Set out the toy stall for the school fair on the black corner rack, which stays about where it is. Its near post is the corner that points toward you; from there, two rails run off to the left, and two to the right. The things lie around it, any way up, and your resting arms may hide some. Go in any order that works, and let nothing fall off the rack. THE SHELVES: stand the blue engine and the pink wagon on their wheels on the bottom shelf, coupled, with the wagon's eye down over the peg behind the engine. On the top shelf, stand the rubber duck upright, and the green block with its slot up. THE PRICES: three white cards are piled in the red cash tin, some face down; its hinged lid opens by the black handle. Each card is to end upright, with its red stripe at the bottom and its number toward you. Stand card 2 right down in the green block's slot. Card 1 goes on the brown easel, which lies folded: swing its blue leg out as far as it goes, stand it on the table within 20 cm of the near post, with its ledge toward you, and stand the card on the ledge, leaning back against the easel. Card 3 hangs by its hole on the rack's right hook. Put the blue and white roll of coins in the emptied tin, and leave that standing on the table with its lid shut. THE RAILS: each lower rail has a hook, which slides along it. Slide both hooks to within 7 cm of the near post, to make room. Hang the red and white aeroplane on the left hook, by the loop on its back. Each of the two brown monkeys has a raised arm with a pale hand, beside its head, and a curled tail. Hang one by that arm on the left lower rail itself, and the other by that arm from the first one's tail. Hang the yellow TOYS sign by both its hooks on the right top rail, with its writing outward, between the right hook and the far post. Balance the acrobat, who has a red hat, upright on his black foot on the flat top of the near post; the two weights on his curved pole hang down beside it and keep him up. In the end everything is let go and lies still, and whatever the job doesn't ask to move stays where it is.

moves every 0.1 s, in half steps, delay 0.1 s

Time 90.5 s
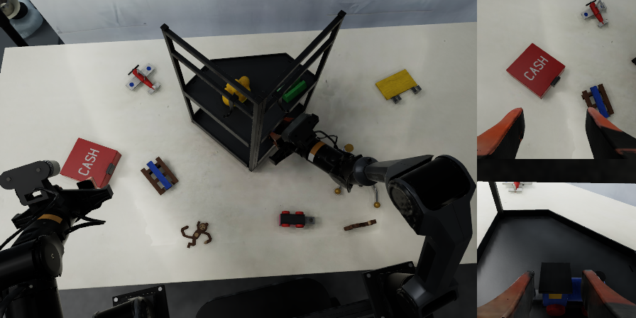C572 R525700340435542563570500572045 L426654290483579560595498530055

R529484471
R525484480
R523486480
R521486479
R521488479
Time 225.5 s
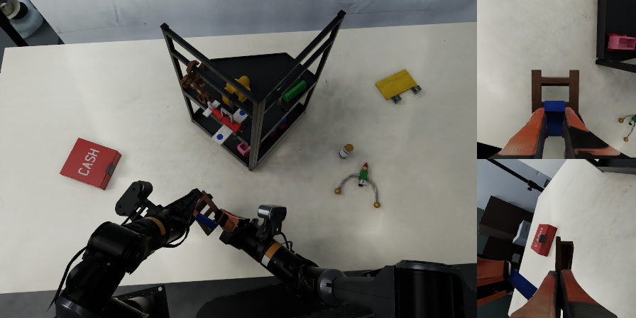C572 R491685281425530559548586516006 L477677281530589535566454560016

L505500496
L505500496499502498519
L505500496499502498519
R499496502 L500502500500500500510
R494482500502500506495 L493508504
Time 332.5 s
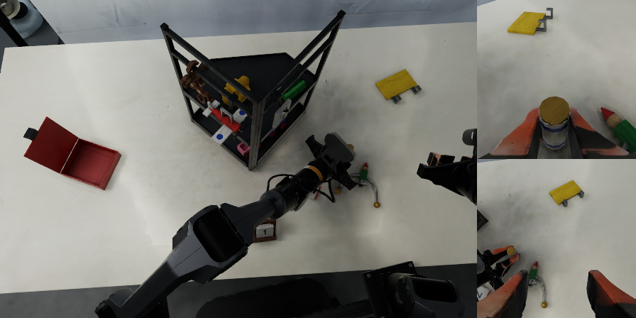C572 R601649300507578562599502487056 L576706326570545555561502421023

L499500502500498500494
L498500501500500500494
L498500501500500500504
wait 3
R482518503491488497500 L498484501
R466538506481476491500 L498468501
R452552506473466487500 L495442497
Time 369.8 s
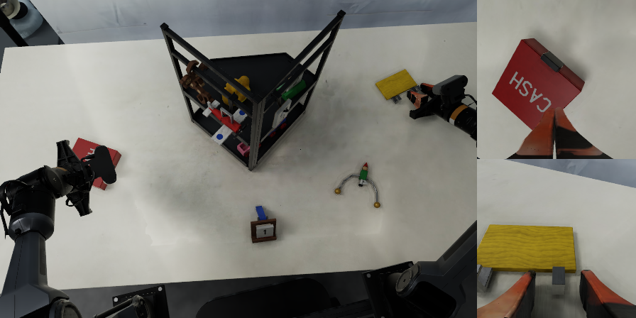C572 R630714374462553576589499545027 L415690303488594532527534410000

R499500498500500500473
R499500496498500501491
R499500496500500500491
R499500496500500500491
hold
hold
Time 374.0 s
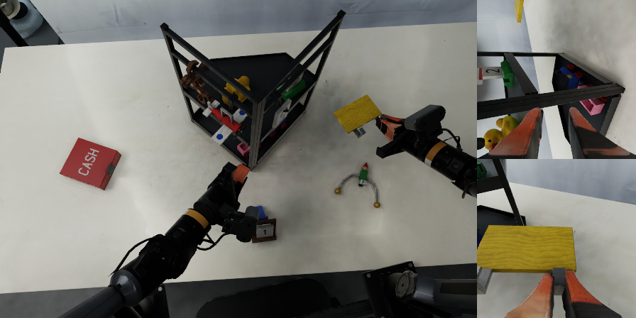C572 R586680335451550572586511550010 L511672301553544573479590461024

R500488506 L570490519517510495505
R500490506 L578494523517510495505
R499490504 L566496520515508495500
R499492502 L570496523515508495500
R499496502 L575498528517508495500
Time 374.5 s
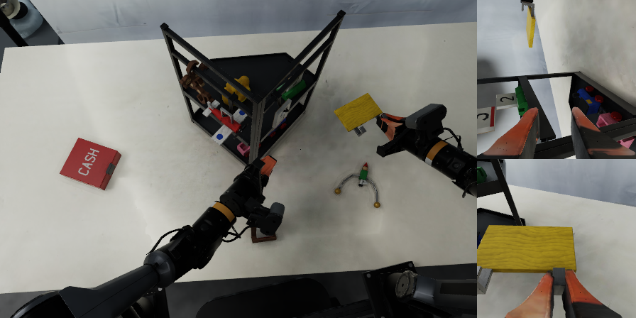C572 R586679336451549572586511550010 L523672305558536573479593471029

L566500524515506495500
L568500526515506493505
L574502530517506493505
L569502527515506493500
L571502529517508493500
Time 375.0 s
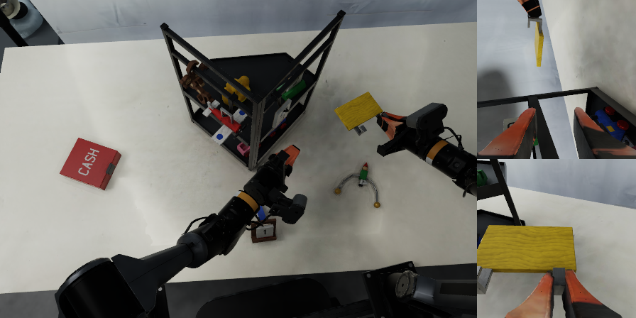C572 R586679336451549572586511550010 L537674312562527574481596481033

L576504530517508493500
L578504531519508492500
L558502520513506494500
L549502517513506494507
L546502513513504496507
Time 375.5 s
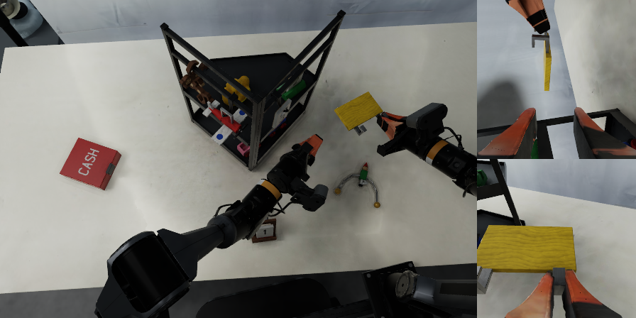C572 R586679336451549572586511550010 L549676319565519574483598489037

L544504514513504494500
L539504511511504497500
L533502507510504497500
L530500503508504498500
L526498503508504498500
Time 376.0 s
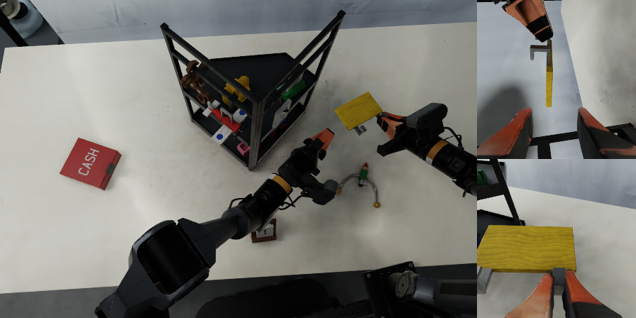C572 R586679336451549572586511550010 L555677323566514573485599495040

L525500501508504498500
L525500501508504498500
L523500501508504498500
L518500499508502498500
L513498496506502498500
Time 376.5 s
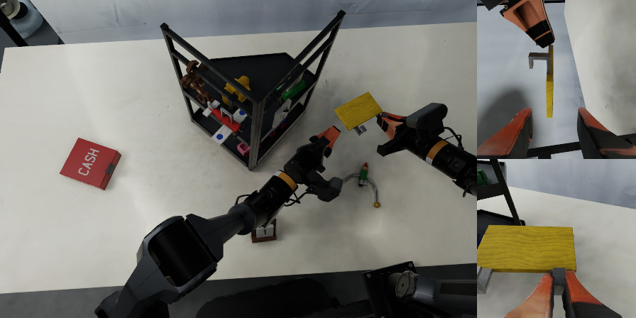C572 R586679336451549572586511550010 L558678324568512573486599497040

L511498495
L510498493
L508498493
L508498493
L507498494
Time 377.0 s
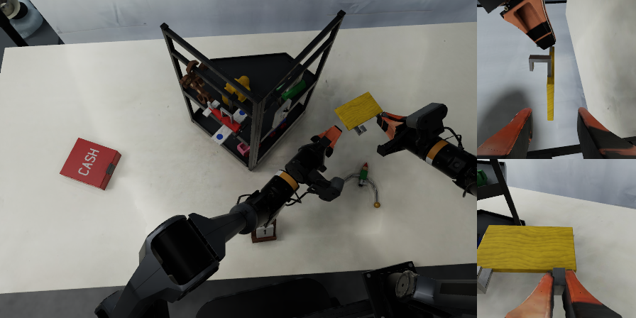C572 R586679336451549572586511550010 L559678324568511573486599498040

L505498496
hold
hold
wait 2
L510500512
L520498523502500499500
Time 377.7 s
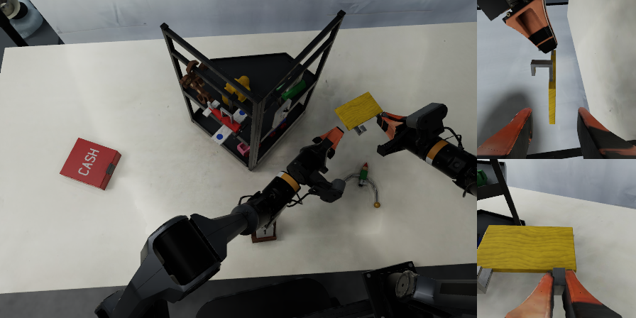C572 R586679336451549572586511550010 L560677324568509572487599500040

L526498530
L525504534
L514508525
L513510523
L511510524
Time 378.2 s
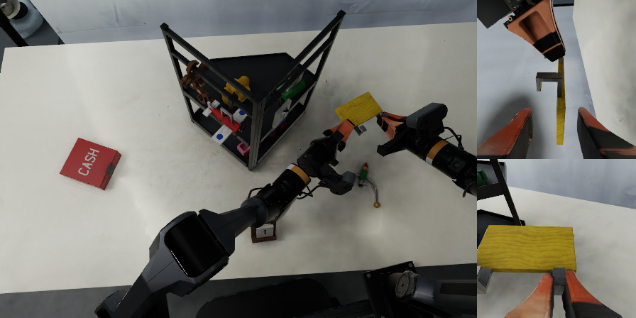C572 R586679336451549572586511550010 L566676328569507572488599501040

L509510524
L504510522
L502510520
L504508520
L504508522
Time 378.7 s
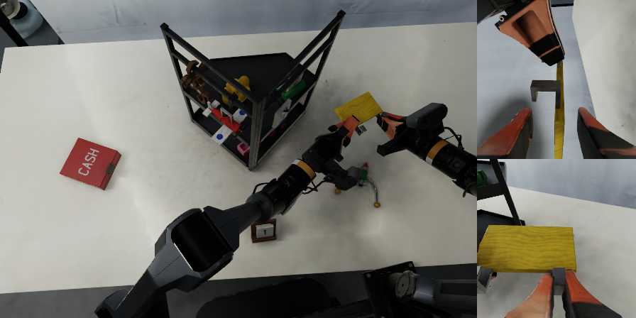C572 R586679336451549572586511550010 L569677331569507572488599501040

L504508522
L501508516
L496508514
L495506510
L492506509
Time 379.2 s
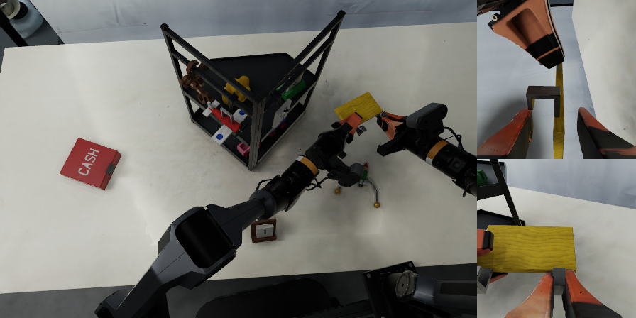C572 R586679336451549572586511550010 L571677332569508572488599501040

L492506509
L492506509
L493504506
L497502503
hold
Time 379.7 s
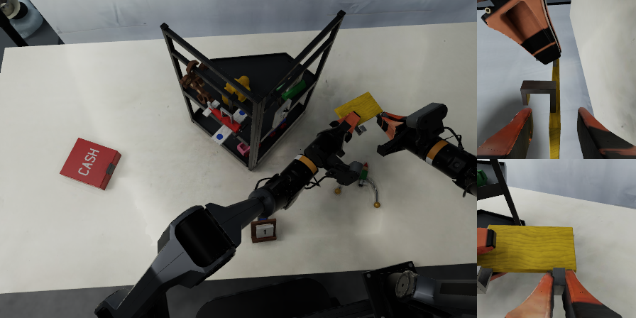C572 R586679336451549572586511550010 L570678333569509572487599500040

hold
hold
L500498500500502500460
L500498500500502500460
L500500500500500500476
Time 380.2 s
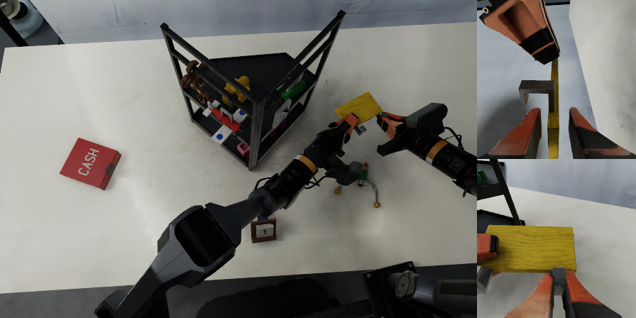C572 R586679336451549572586511550010 L570678333569509572486599501008

L498500501500500500493
L498500501500500500493
L500500500500500500493
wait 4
R500500500500500500521
R500500500500500500521
R500500500500500500515
hold
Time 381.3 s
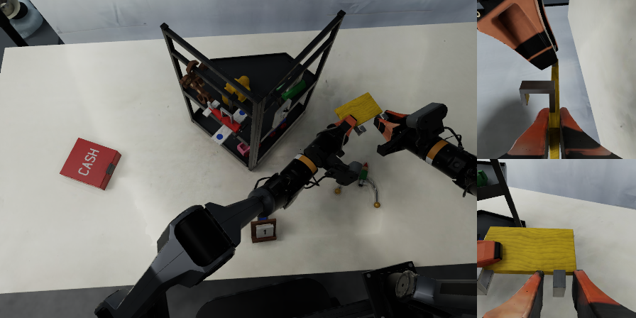C572 R586679336451548573586511550029 L570679333569510572486599500008

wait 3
R506496492
R512492484
R517486472
R521482465
R514488469
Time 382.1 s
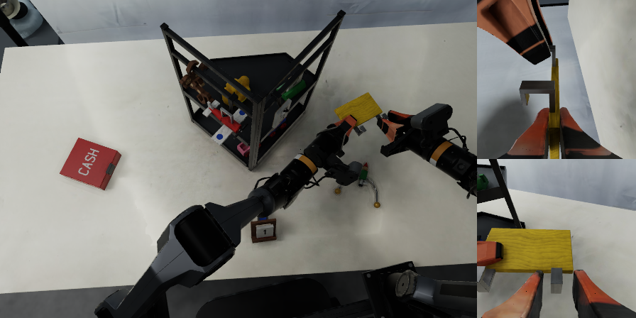C572 R588676334451548573586512550029 L570679333569510572486599500008

R512492471
R512492471
R512492471
R509494474
R507496475
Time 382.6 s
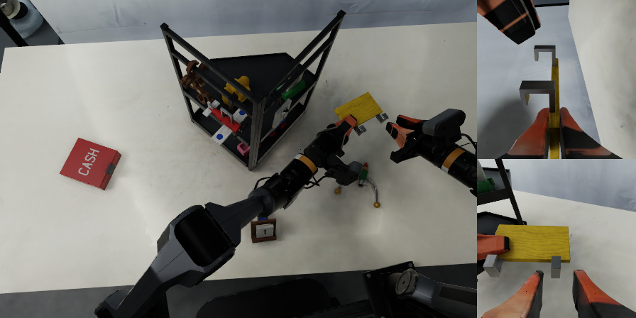C572 R591673330451547573586511550029 L570678333569510572486599500008

R508496477
R510496476
R508496477
R505500482
R502504487
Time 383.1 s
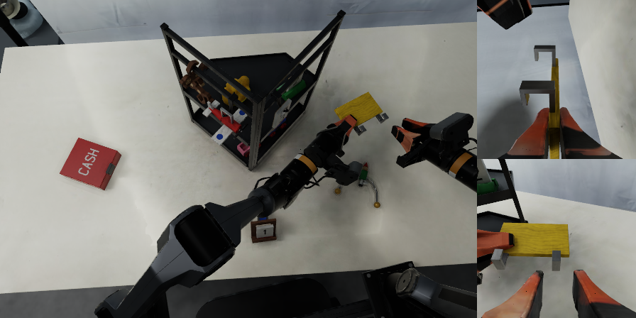C572 R592672327451547573586511550029 L570678333569510572486599500008

R501504489
R499504490
R500504492
R500506492
R500504494
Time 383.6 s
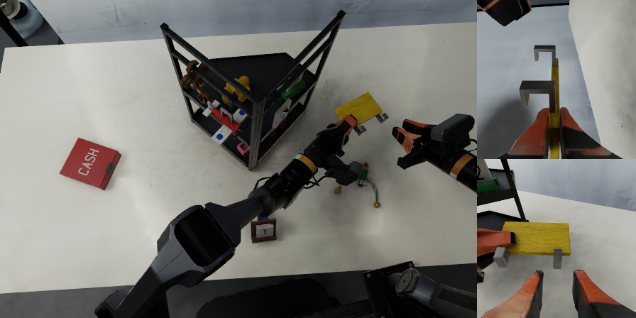C572 R592672327451548573586512551029 L570678333569510572486599500008

R501502496
hold
hold
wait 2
R510494491511500488505 L495494489486498489493
R522488483522498477505 L489488478475498478493
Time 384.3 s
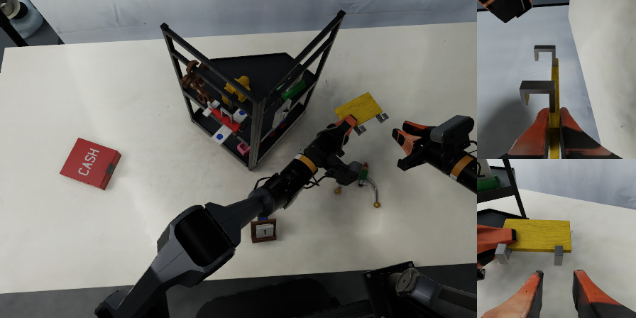C572 R593672325451548573586510550032 L570679333569510572486599499008

R525484478531496466508 L484484469464496471493
R525478480535496462506 L485474463461496466493
R520478482534494461508 L487472458458496465493
R513478481534494461505 L489476455456496465493
R505480482532492461507 L489480455456496465493
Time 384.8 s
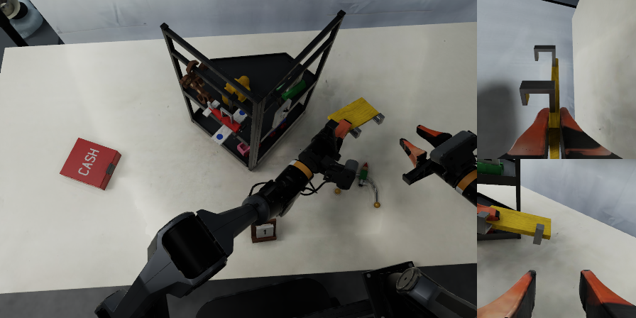C572 R597669320460543581582477553044 L566675328568513572508596475008

R497480484532490461505 L489484455457496467493
R490482486530486462507 L487484456457496467493
R483482486530484462505 L487484456456496465493
R473484487528482462507 L487484456456496465493
R467484487529482464505 L487484456458494465493
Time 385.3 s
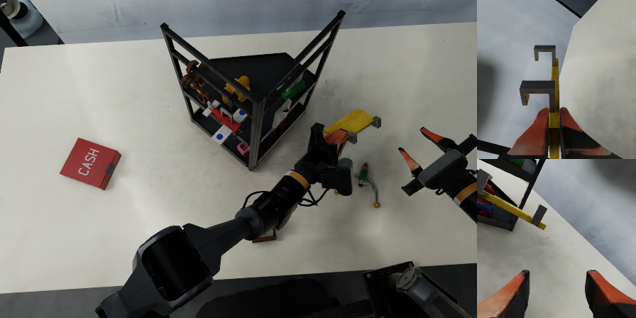C572 R594666316462537585565446553055 L562671321567518572531581451008

R459484487527478465506 L484486455459494466493
R452486487528476467500 L484488455459494466493
R445486485528474467506 L481488458456494465493
R441488484528472469500 L479488458456494465493
R438488481526470469505 L478488461458494465493
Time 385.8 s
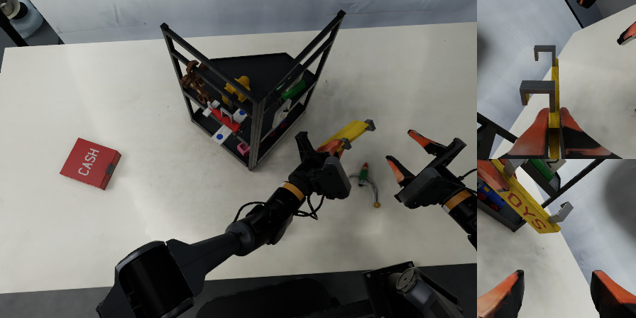C572 R585664313456532584539423550064 L558667314567521571551556435008

R435490480527470471500 L476490461459492466493
R433490478527470473505 L472490462459492466493
R432492476527468473500 L470492463459492466493
R433492472528468475505 L466492464459490466493
R433492470528466475500 L466494462459490466493
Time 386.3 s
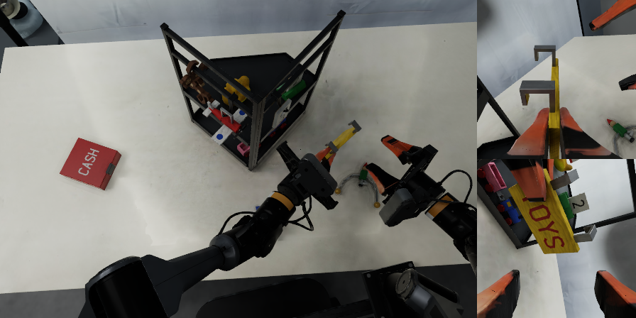C572 R572663308443528577511409541072 L551664309567524571567523429008

R436492469525468478505 L466496464461492468493
R446492472522472483500 L470498469467492472493
R455494476519478486500 L475498472472494477493
R470496484512486492500 L485500479481498487493
R476496488511490495500 L489500483484498488493
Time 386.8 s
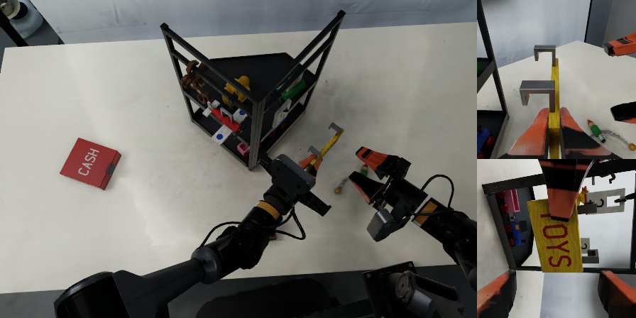C572 R561662302433526569491404527077 L544662305565526571574496433008

R480496489509490495500 L490502482484500490493
R480496489509490495500 L491502484486498489493
R482496489508492498500 L491502484487498491493
R480498489508490498500 L492502486488498493493
R480496489508490498500 L492500486488500493493
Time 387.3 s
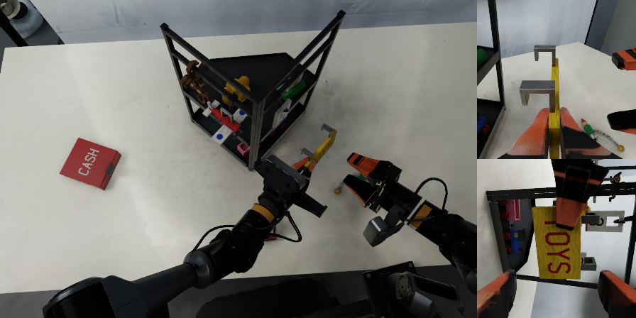C572 R558662300429525566485403521077 L541662304565527571576486436008

R483496491508492498500 L493500483488500493493
R486496494506494498500 L493502485490502495493
R491496497 L497504489493502498493
R496496499 L499504490
L502504491
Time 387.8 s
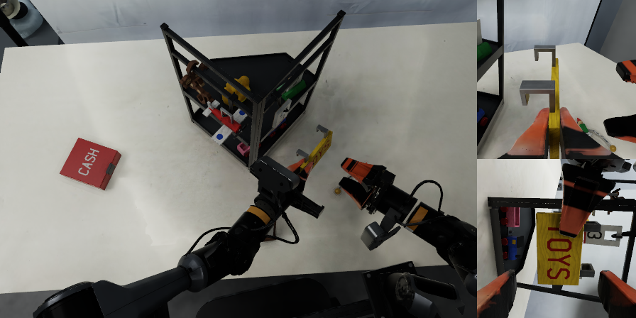C572 R556662298427524564482403517077 L540661303565528571576480438008

L502502493
L502502493
L502502493
L501502496
hold
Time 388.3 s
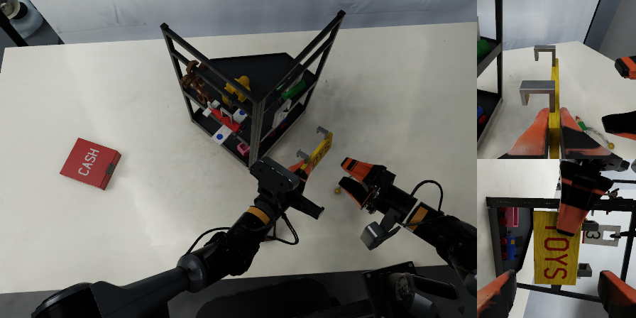C572 R555662298427524564483403516077 L540662302565529570576479438008

hold
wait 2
R490506509498500501505
R480510516501500502505
R476512524
R478516530
